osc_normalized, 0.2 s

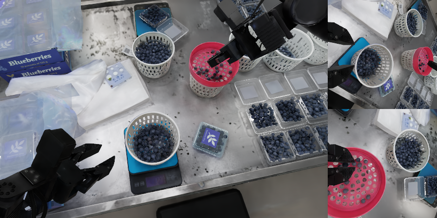R 549 -21 216, 36 23 -91, 52 -85 -1, 8. L 281 370 271, 41 -49 -77, -77 -64 0, 44. Camera 135 249 826, 40 -10 -91, -21 -98 1

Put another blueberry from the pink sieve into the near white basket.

[-0.253, 0.223, 0.005, 0.042, -0.056, 0.156, 0.87, 0.000, 0.000, 0.000, 0.000, 0.000, 0.000, 0.14]
